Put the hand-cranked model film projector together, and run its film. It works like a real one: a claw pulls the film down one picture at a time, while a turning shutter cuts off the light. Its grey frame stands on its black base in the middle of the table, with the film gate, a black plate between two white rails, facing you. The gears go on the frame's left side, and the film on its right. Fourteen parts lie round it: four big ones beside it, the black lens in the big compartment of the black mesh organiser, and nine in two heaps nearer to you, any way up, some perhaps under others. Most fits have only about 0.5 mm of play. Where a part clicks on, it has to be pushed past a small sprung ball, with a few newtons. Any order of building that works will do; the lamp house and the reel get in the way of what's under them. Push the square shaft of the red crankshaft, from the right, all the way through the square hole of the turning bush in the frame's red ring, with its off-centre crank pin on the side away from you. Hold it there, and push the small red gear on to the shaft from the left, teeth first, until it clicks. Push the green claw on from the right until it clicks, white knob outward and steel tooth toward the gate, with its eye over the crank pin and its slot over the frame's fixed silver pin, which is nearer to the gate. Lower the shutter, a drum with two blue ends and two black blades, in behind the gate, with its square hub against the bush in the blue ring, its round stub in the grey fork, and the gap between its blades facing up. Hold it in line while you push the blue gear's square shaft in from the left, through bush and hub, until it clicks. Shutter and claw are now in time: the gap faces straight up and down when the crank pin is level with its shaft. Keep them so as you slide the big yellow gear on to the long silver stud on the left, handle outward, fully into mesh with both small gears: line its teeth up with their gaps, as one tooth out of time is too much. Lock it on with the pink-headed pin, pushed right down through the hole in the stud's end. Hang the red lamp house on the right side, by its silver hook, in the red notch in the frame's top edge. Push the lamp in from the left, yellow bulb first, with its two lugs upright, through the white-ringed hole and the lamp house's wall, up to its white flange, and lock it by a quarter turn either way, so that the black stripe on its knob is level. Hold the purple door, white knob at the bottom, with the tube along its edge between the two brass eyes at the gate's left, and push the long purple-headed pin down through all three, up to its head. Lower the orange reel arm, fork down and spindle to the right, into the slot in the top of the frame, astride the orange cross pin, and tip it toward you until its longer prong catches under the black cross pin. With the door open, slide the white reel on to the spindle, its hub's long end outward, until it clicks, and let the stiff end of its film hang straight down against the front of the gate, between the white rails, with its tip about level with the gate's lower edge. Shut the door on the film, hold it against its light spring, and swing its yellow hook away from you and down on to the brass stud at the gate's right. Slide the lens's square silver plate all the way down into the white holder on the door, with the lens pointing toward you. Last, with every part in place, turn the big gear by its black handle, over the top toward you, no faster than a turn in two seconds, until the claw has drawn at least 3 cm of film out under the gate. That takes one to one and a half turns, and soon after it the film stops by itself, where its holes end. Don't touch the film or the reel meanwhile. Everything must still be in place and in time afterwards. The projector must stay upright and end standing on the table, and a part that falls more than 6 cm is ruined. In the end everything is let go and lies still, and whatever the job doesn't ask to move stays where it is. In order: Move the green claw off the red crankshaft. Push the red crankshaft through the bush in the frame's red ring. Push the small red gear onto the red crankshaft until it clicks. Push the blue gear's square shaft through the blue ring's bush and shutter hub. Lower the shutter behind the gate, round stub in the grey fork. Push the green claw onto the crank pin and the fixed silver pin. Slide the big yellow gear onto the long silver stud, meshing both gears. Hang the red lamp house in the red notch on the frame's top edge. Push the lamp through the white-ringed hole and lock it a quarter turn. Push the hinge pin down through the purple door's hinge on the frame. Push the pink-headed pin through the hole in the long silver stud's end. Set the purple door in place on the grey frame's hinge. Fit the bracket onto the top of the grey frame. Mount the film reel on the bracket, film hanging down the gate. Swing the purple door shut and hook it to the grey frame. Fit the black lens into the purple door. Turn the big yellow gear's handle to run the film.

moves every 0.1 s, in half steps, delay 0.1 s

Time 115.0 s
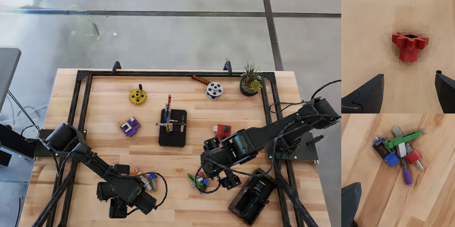C566 R539722290479597491461500592080 L445748273458591502505499600041

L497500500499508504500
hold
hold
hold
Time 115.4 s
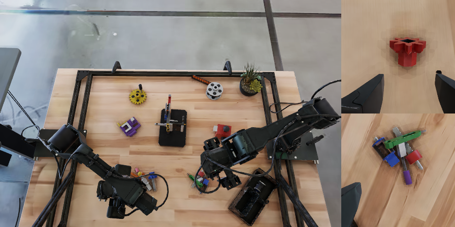C566 R539722290479597491461500592080 L445748273456590503508500600041

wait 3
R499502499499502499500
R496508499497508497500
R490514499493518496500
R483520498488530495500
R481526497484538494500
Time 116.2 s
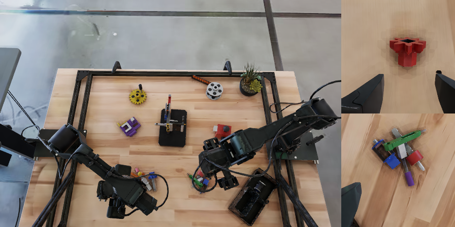C566 R537724289480597490471504596080 L445748273456590503508500600041

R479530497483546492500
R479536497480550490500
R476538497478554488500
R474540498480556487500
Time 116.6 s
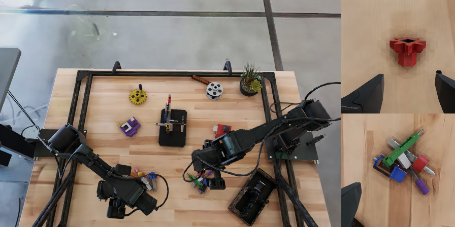C566 R534730289481597485501515599080 L445748273456590503508500600041

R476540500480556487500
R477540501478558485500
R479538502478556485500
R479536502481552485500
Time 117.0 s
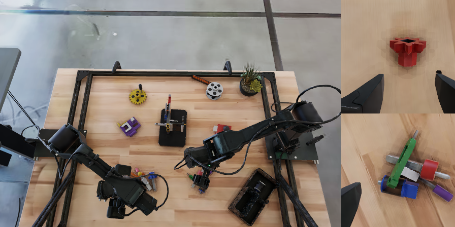C566 R529738289483596479541526587080 L445748273456590503508500600041

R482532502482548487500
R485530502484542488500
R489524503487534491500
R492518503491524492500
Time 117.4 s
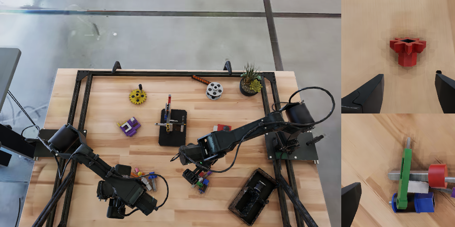C566 R526745290483595474570530564080 L445748273456590503508500600041

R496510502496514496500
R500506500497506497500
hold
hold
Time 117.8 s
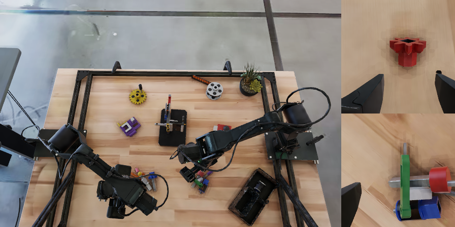C566 R525746290484595473575530559080 L445748273456590503508500600041

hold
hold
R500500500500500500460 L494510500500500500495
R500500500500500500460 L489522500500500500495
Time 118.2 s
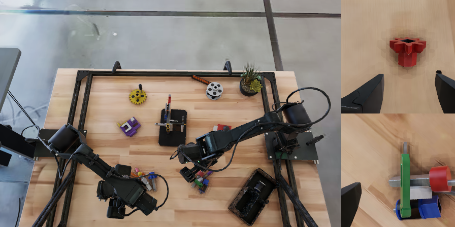C566 R525746290484595473575530559074 L444748273456590503508500600040

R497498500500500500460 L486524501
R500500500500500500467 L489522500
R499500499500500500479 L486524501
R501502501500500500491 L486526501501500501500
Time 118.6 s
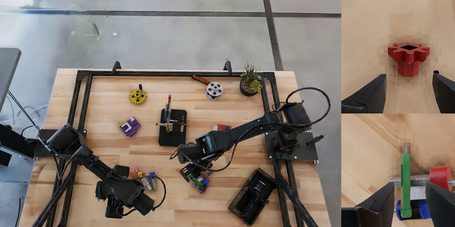C566 R525746290484595473575530559017 L441754274456590504508500600037

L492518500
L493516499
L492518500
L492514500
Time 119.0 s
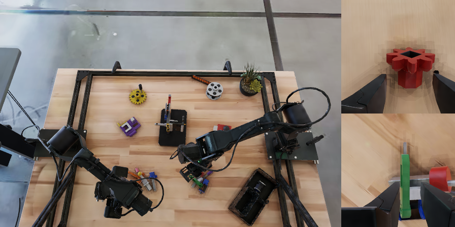C566 R525746290484595473575530559017 L439758274456590504509500600037

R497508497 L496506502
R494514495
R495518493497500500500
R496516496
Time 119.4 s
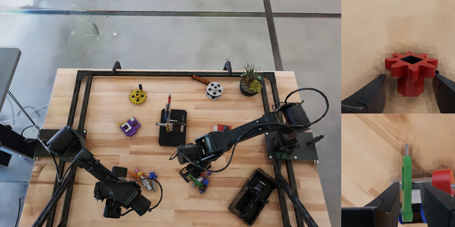C566 R525748289483595472574531559017 L439758274456589504509500600037

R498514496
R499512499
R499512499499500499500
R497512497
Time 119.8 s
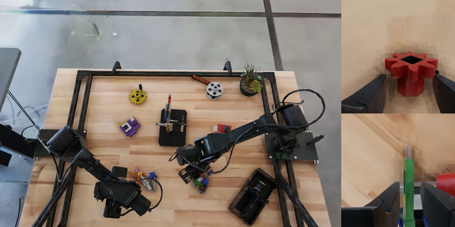C566 R524751288483594471575531559017 L439758274456589504509500600037

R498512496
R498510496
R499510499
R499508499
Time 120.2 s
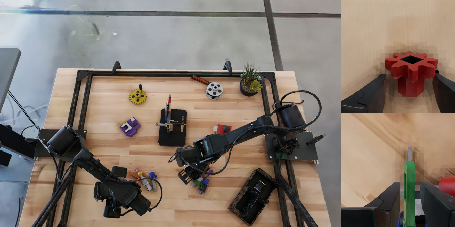C566 R524752288483594471575531559017 L439758274456589504509500600037

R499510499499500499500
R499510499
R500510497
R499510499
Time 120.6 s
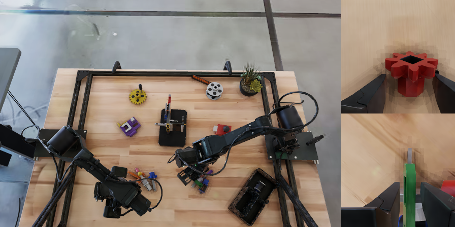C566 R524754287484594470575531559017 L439758274456590504508500600037

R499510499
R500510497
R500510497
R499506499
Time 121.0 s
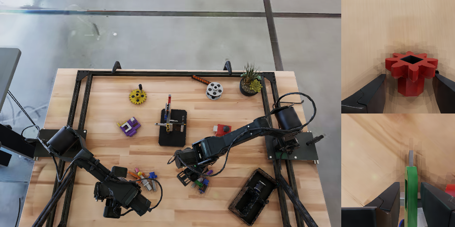C566 R523756286484594470575531559017 L439758274456590504508500600037

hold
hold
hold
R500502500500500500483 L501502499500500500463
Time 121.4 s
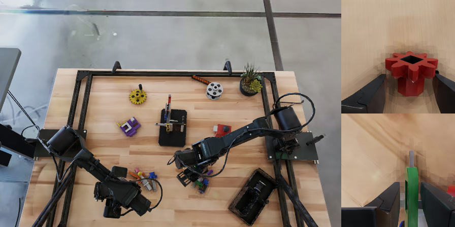C566 R523756286484594470575531559017 L439758274456590504508500600037

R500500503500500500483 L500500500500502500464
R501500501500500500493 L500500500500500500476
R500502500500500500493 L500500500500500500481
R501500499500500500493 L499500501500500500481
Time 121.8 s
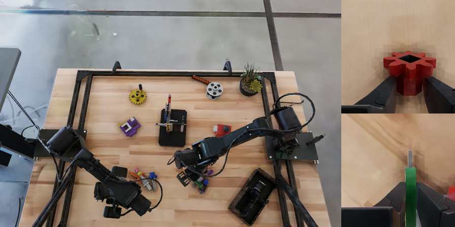C566 R523756286484594470575531559008 L439758274456590504508500600020

L500500500500500500481
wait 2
R500490500 L500488500
R500476500 L500476500
R500468500 L500470500
R500468500 L500468500
R500468500 L500470500
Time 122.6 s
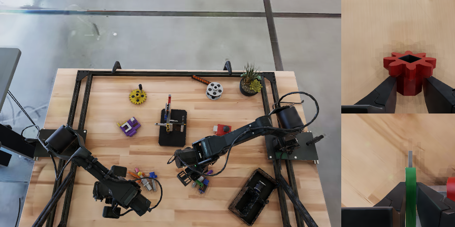C566 R523752286484594470575531559008 L439754274456589504508500600020

R500468500 L499470501
R500468500 L499470501
R499468499 L500468500
R499474499 L500476500
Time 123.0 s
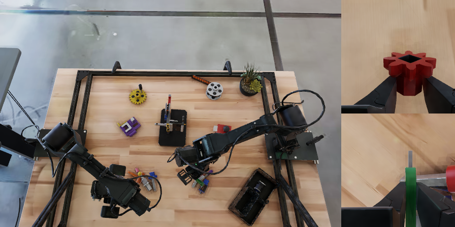C566 R523747286484594470575531559008 L439748274456589504508500600020

R499486501 L500488500
R500496500
hold
hold
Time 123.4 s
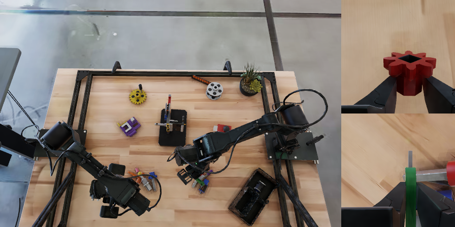C566 R523744286484594470575531559008 L439746274456589504508500600020

R498504509511510497493 L501502499501484493490
R499512518524520492493 L501506499504470490490
R498512523531524490493 L501508499505460488490
R500510524531524493493 L501508499504460490490
R498504523531522496493 L499508499502460491490
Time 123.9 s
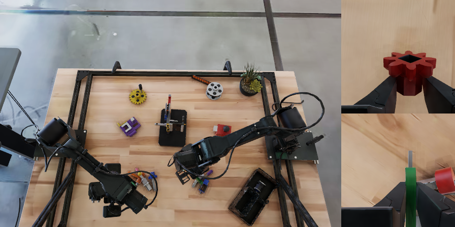C566 R523746291487599490584517552008 L439747273463593498485496599020

R498502526531522496493 L500508500502460491490
R497498524531522499493 L501506499501458490490
R497498524533520500493 L501506499500458492490
R495498526528516502493 L501506499498460493490
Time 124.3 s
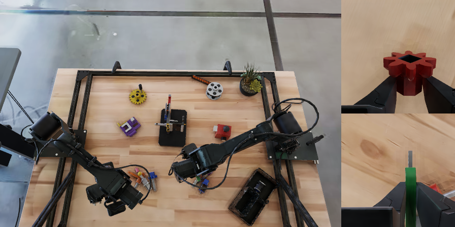C566 R523746295488599511590506543008 L439748273470595492461496592020

R497496527524514503493 L501506499498460493490
R497504527514510502493 L500504500498470496490
R497508527509504502493 L500502500499480499490
R500512527504502501493 L501502499499486499490
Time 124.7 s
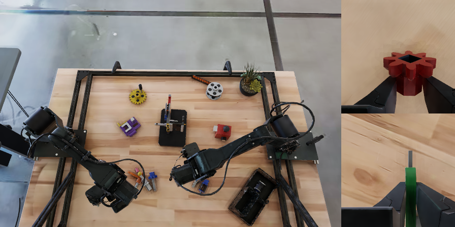C566 R522746300488596527593502536008 L440749273477596485440498580020

R498512528504502501493 L499500499499488499490
R498510528504502501493 L500500500499486499490
R498512528504502501493 L500502500499486499490
R498506517 L500502500499490499490
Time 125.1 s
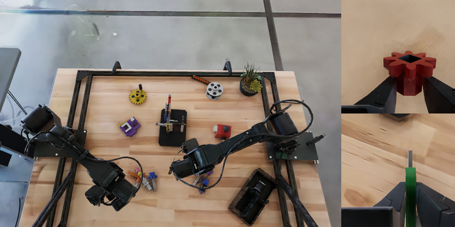C566 R522749306487595530594502535008 L439750273479596483433499575020

R501512514 L499502499499486499490
R501518514 L500502500499480499490
R501524517 L499502501499478499490
R499520513 L499502501499482499490
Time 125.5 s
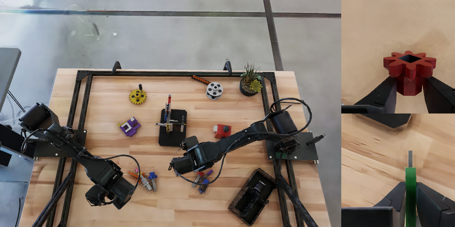C566 R522752309487594530594502534008 L439750273483597480425500566020

R500520506 L500502500496480499490
R500520503 L499502499496476499490
R499522501 L500502500496474499490
R500516500 L500502500497482500490
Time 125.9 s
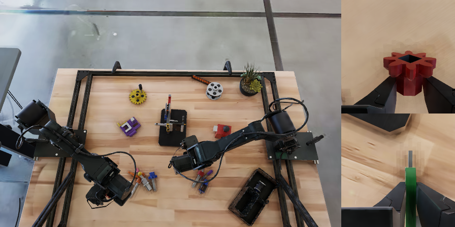C566 R522756311487594530594502534008 L439750273488596476416503555020

R500506500 L500502500494476500490
L499502499492468500490
L499504501492460500490
L499504501490458502490
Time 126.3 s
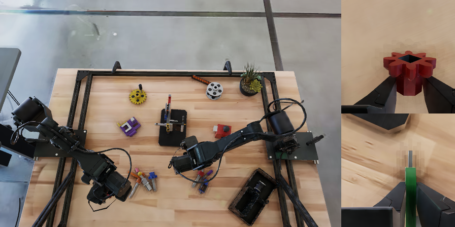C566 R522757311487594530594502535008 L439751273494596471407505537020

L497502500489460503490
L497502503489460503490
L497502503486460503490
L499502501486462503490
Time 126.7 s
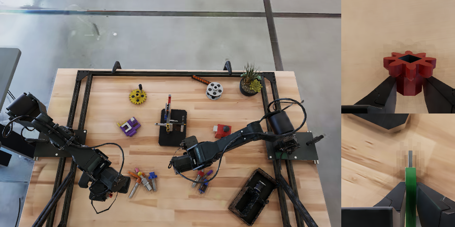C566 R522757311487594530594502535008 L439751274502593465401506510020

L496502502486462506490
L497502500485462505490
L499508501489474503490
L500510500494488503490
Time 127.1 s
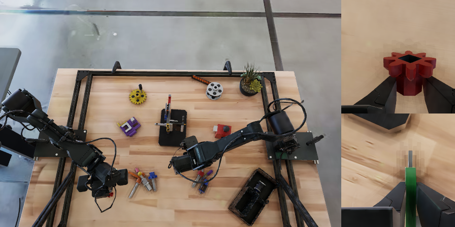C566 R522757311487594530594502535008 L439752274510590458402503483020

L500510500497496500490
L497510500499494501490
L499510501499494501490
L499506499
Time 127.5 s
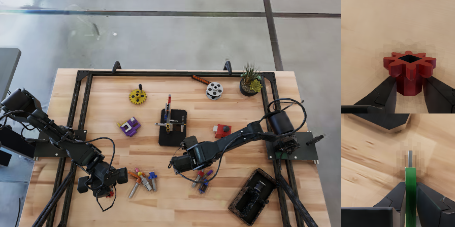C566 R522757311487594530594502535008 L439754274512589457403502478020

L500510500
L500510500
L500510500
L500510500
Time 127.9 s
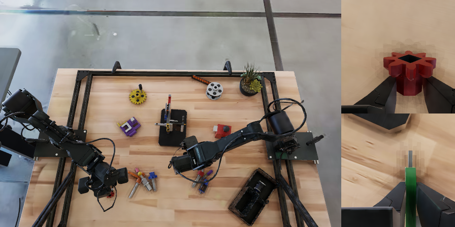C566 R522757311487594530594502535008 L439755274513589457403502476020

L497510500
L499510501499498501490
L500510500
L500510500
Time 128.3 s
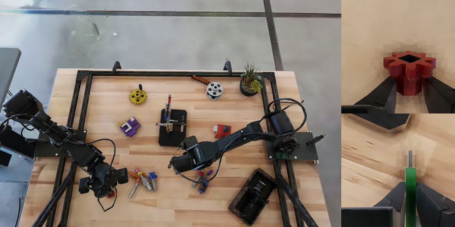C566 R522757311487594530594502535008 L439757274513589456403502476020

L500506500
hold
hold
hold
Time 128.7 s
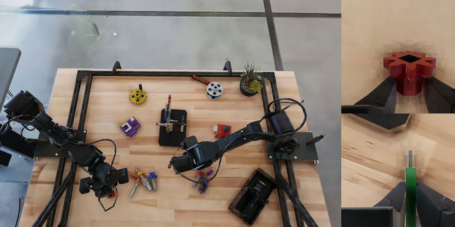C566 R522757311487594530594502535008 L439758274513589456403502476020

hold
R499500499501500501531 L499500499500500500514
R501500499501500501531 L500500500500500500510
R501500501501500499525 L499500501500500500508
R500500500501500499507
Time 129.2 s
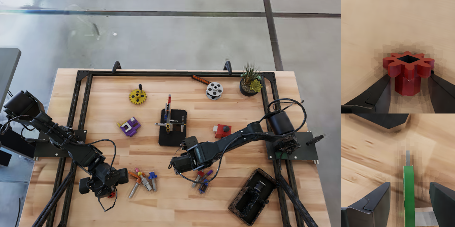C566 R522757311487594531594501535037 L439758274513589456403502476029

hold
hold
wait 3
R503488497 L499494507
R504478493 L498488514
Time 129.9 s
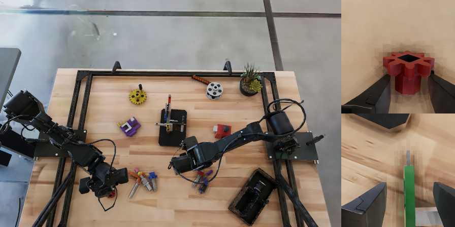C566 R522757311487594531594501535038 L439757274513589456403502475029

R501476493 L498488514
R503476494 L496486516
R501476493 L495482517497500500500
R504476493 L495480520
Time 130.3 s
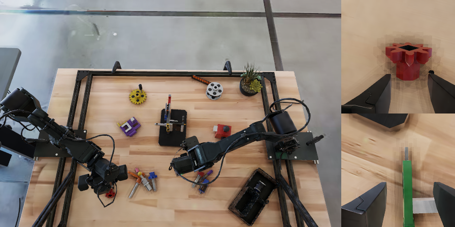C566 R523753310488594531594501535038 L438755277513589456403502475029

R501486496507458487500 L498480514485502502500
R500494497513414474500 L500478508473502503500
R500498500518392465500 L503480506465502500500
R500500500518392465500 L506484503462502497500
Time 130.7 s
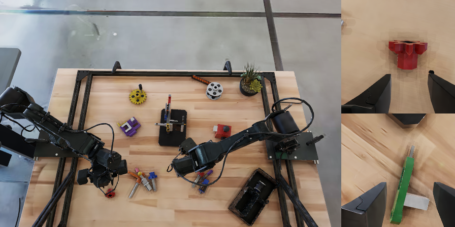C566 R523750309487594531574488566038 L438751279512582444403497475029

R499500499517394467500 L507498507463502496500
R500500500518394465500 L509506508466502493500
R507500498500424476500 L502516510468502490500
R514498494482458484500 L498518511468500487500
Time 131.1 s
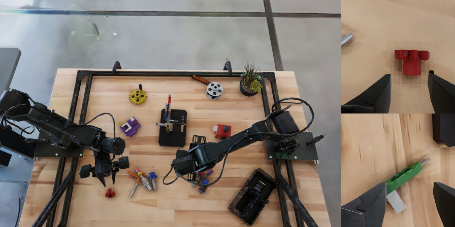C566 R524750309488595530501470595038 L439750280515562423403495477029

R515494492475476488500 L488516513470500486500
R514494491477476492500 L481512515470500486500
R508496494484482496500 L485506511480500490500
R510494493483482495500 L493502505493502496500
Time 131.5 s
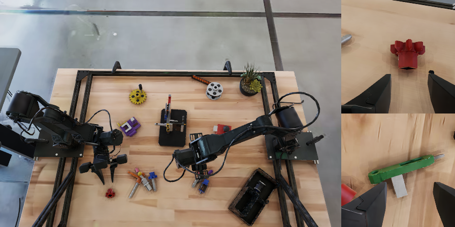C566 R526749307491599513488485598038 L437752282521545413403499476029

R512490492479478497500
R514486488474472498500
R514488488475470501500
R507494493485482502500
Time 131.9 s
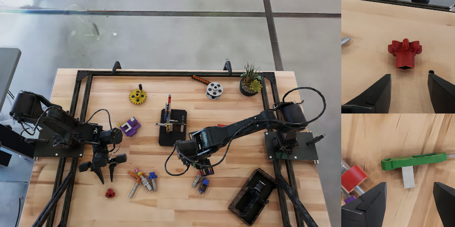C566 R528747306492600497473501596038 L437752282520544412403499477029

R507496493485482502500
R508496488480478504500
R509500487475472507500
R509502487476472511500
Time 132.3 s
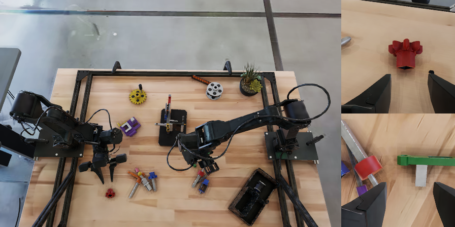C566 R530746304492598482459513590038 L437752282520544412403499477029

R507502493486484506500
R504502493489486506500
R504504493486486506500
R507506493485484508500
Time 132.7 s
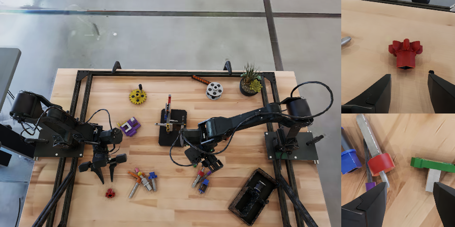C566 R531747301490594468446521581038 L437752282520544412403499477029

R504504496489488506500
R503502494490490507500
R503502494488486510500
R507504493486484512500
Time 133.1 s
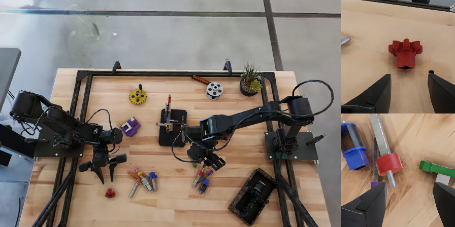C566 R532748300488591460438525575038 L437752282520544412403499477029

R504502496490490507500
R504502496490490507500
R505502494486486512500
R507502495486484515500
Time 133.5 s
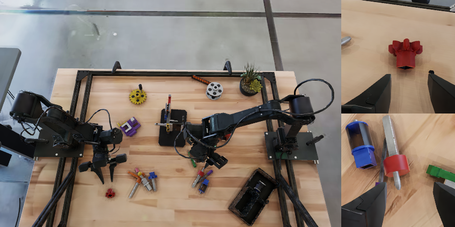C566 R533748299486586451430527567038 L437752282520544412403499477029

R505498494488484516500
R508498494485484516500
R508500494486486515500
R506498497492492509500
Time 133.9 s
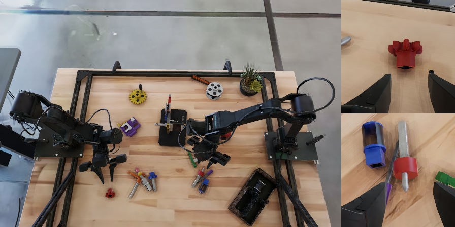C566 R534748298483580442422525558038 L437752282520544412403499477029

R501498499
hold
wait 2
R497506494 L502504491499500499507
R495514490500500497500 L504508484499500499507
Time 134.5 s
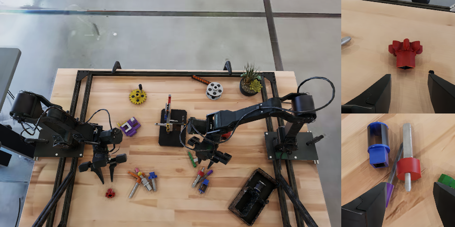C566 R534748298482578440420524555038 L437753282520544412403499477031

R494516489 L505510483499500499505
R493512490 L505508486
R494508495499502499500 L502506491
R497506494 L502504491
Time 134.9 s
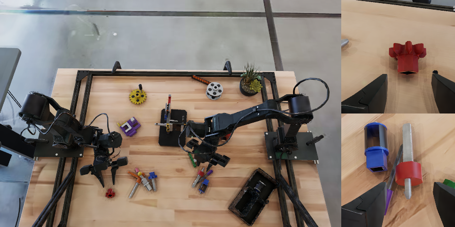C566 R534751296483578440421526555038 L438754279521543412403500477035

R497508494 L502506489
R497510494 L501506487
R495508493 L502504489
R497508494 L501504490
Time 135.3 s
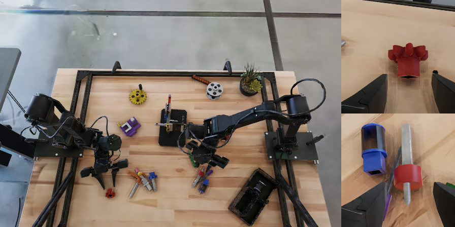C566 R533753295483578440421526556038 L438755277521543412403500477035

R497508494 L502504491
R498508496 L502504491
R498506496499502499500 L502504491
R498506496 L503502494
